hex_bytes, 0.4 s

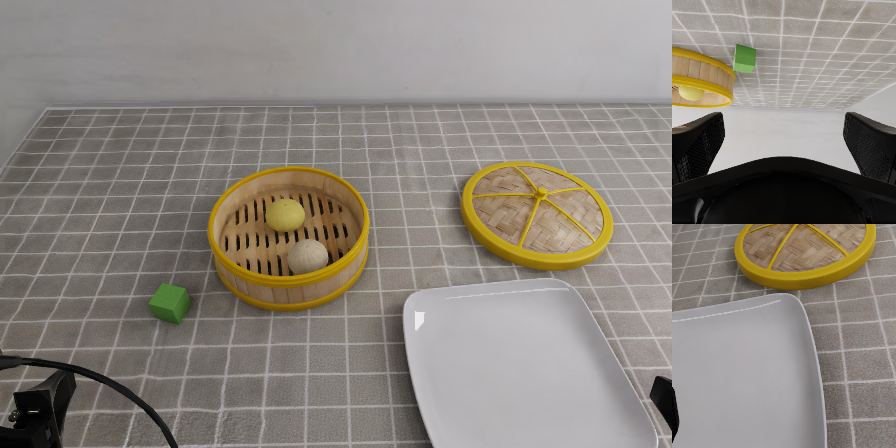R 314 379 170, -11 50 86, 99 16 3, 100. L -273 371 175, -4 55 84, -100 3 -7, 94. Camera 532, 0 72 69, 100 0 0

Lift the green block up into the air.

9B34AB8B0A164A1B7A000575709A1D880CA59A923C
